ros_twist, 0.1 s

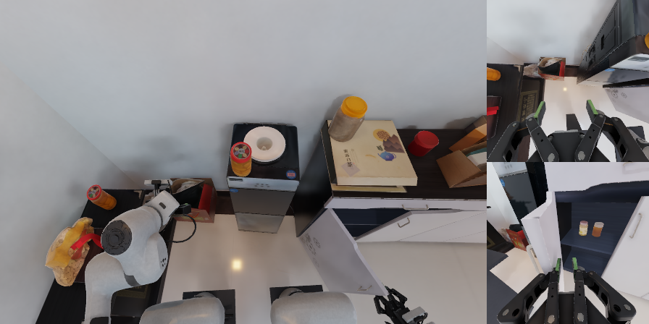R 64 -569 196, 92 31 -24, 32 -95 1, 24. L 348 251 547, 50 -3 -87, -1 -100 3, 86. Camera 75 -20 1305, 51 1 -86, -4 -100 -4

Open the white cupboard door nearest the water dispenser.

right_twist: {linear: {x: -0.044, y: 0.117, z: -0.003}, angular: {x: -0.03, y: 0.01, z: 0.05}}
right_gripper: {position: 0.024}
left_twist: {linear: {x: 0.000, y: 0.000, z: 0.000}, angular: {x: 0.00, y: 0.00, z: 0.00}}
left_gripper: {position: 0.086}
